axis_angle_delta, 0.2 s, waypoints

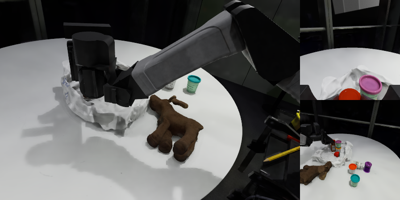R 623 181 108, 85 -53 -3, -53 -85 2, 41. Camera 201 482 360, 45 -69 -56, -78 -61 14

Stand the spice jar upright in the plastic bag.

position: 0.0 0.2 -0.1; rotation: 0.92 -0.38 0.07 0.8; gripper: 0.0
